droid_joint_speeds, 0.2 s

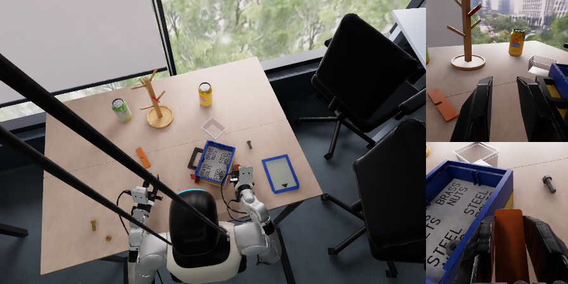R joints 2 -24 -6 -51 53 52 -30, 279 -156 84, 93 7 -37, 2 -99 -12, 25. L joints 18 24 14 -44 -35 17 -11, 263 163 138, 95 -30 4, -31 -95 8, 22. Camera -87 -39 1041, 46 -3 -89, -11 -99 -2

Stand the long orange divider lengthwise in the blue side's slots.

[-0.33, 0.63, 0.83, -0.06, -0.94, -0.89, -0.14, 1.00, -0.51, -0.79, -0.99, 1.10, 0.47, -1.57, -0.79, 0.75]
